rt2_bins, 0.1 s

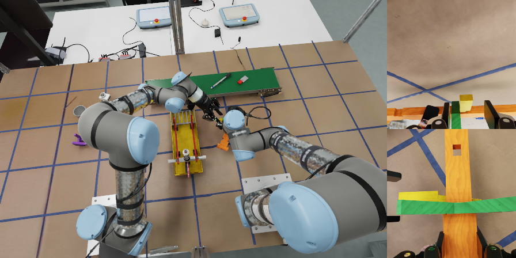R 367 -227 67, 24 -14 -96, -51 -86 0, 38. L 451 -186 80, -36 -61 -70, 86 -50 -1, 43. Camera -36 -11 1019, 42 -3 -91, -11 -99 -2

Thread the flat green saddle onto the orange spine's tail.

0 128 128 128 128 128 128 255 130 131 131 128 128 128 128
